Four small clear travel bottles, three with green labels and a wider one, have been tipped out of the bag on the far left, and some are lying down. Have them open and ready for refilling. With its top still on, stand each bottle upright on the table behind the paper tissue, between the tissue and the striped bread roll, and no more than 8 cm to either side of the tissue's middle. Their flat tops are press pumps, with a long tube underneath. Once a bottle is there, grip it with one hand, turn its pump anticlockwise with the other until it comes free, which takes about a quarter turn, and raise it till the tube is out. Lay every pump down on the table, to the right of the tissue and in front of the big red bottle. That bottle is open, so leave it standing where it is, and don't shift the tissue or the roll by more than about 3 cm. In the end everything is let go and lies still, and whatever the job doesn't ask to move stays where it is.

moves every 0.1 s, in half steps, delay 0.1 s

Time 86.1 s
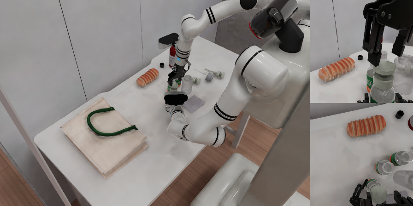C547 R524711480489598515582500558049e579606472 L524733482499536593600500501054e541665371

R503522499 L503502499
R502516501 L503502499
R500514500 L503502499
R500516500 L504504497
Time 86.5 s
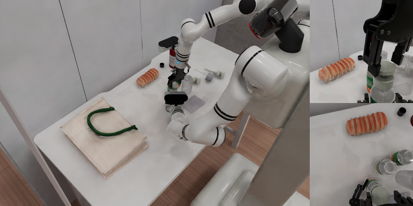C547 R524714480489598514582500558049e579610471 L524733482499536593600500501054e541665371

R500518500 L504504497
R502516501 L504504497
R504510500 L503504499
R502504501 L503504499
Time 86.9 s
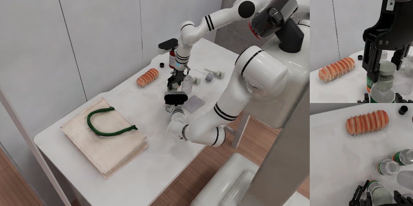C547 R524717480489598514582500558049e580613471 L524733482499536593600500501054e541665371

hold
hold
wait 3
R498502499500500500494 L500500500500500500494
R496502498500500500494 L500500500500500500494
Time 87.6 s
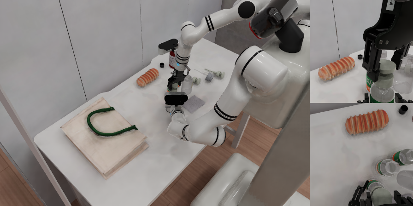C547 R524718480489598514582500558049e580614471 L524734481499536593600500501054e541665371

R499502497498500499487 L500500500500500500487
R502502496498500499487 L500500500500500500487
R502500496498500499487 L500500500500500500487
R501500498500500500487 L500500500500500500487
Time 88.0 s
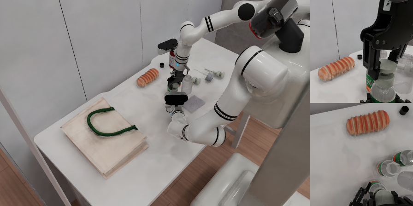C547 R523718480489598514581500558038e580615470 L524734481499536593600500501045e542665371

R501500498500484500494 L500500500500500500494
R502500496500466500494 L500500500500500500494
R501498498500460500494 L500500500500500500494
R501498498498460499504 L500500500500500500504
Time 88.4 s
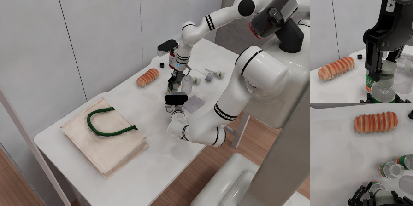C547 R523718480487598513571500570037e580612473 L524734481499536593600500501045e542665371

R501498498499460497500
R503498499498462499500
R503500499500462500500
R503498499500464500500
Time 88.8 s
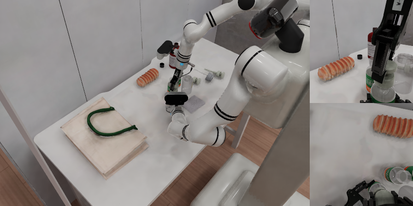C547 R523718480485598509549500587037e580609476 L524734481499536593600500501045e542665371

R501498498498462499500
R502500501498462499500
R502500501498464499500
R502498501498464499500
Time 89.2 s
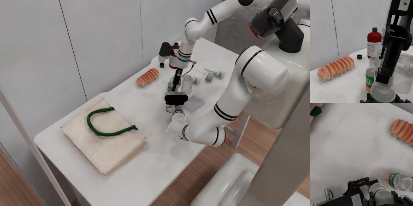C547 R523718479483598504518499598037e581608480 L524734481500536593600500500045e541665371

R502498501498464499500 Le489496499
R502500501500462500500 Le489496499
R500498500499464502500 L494498499
R500498500497464501500 L496498498
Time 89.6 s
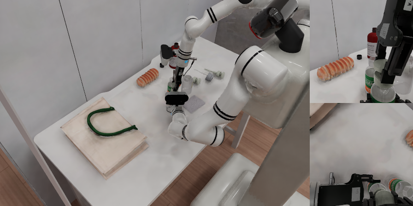C547 R523718479483598499488499599037e582609483 L525734482500536593600500501045e540665372

R500496500498462499500
R502498501500464500500
R502498501500464500500
R502496501498462499500
